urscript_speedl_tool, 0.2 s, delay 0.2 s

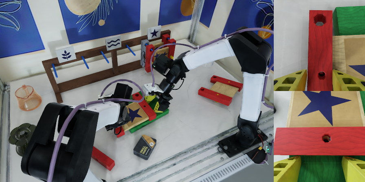R 68 652 561, -53 78 -33, -49 3 87, 55. L -89 645 476, -15 86 49, 90 -9 43, 32. Camera 693, 0 70 71, 100 0 0

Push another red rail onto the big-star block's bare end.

speedl(in_tool([0.035, -0.003, 0.009, 0.11, 0.09, -0.13]), a=5) # right
rq_move(104) # right
speedl(in_tool([0.015, 0.051, -0.025, -0.11, -0.01, -0.06]), a=5) # left
rq_move(255) # left
